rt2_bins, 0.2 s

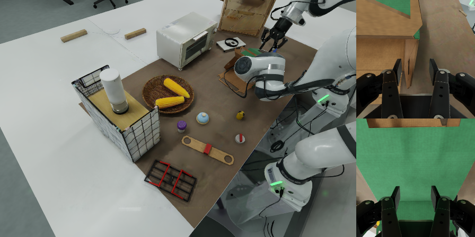R 453 -52 178, 6 44 -89, -99 14 0, 51. L 371 103 92, -12 -76 -64, -99 13 3, 44. Camera 241 956 716, 35 -45 -82, -73 -68 6

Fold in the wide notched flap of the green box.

0 114 111 129 143 126 128 109 128 120 122 128 128 127 127
